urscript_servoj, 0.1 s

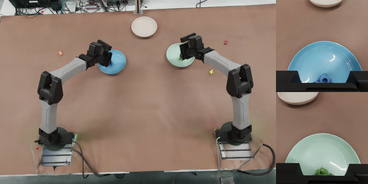R joints 24 134 105 -17 0 0, 537 -286 49, 64 29 -71, 42 -91 0, 29. L joints -30 132 103 -16 5 5, 499 230 51, 57 -42 -71, -59 -81 0, 31. Camera -106 6 1023, 36 2 -93, -1 -100 -3
servoj([0.4214, 2.3384, 1.8398, -0.2880, -0.0072, -0.0086]) # right
rq_move(154) # right
servoj([-0.5158, 2.2998, 1.7989, -0.2875, 0.0804, 0.0796]) # left
rq_move(148) # left

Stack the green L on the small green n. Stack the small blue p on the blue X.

servoj([0.4198, 2.3344, 1.8310, -0.2868, -0.0062, -0.0096]) # right
rq_move(165) # right
rq_move(157) # left
